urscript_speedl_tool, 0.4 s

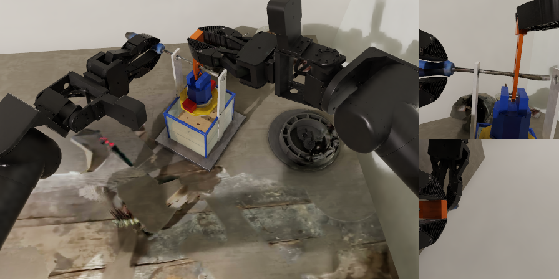R -20 453 479, -79 21 57, 58 0 81, 26. L -122 527 538, 56 18 81, -3 98 -20, 23. Camera 777, 0 86 50, 100 0 0

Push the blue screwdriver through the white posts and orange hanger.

speedl(in_tool([0.000, 0.000, 0.000, 0.00, 0.00, 0.00]), a=5) # right
rq_move(255) # right
speedl(in_tool([0.017, 0.001, 0.001, 0.00, 0.00, 0.00]), a=5) # left
rq_move(255) # left
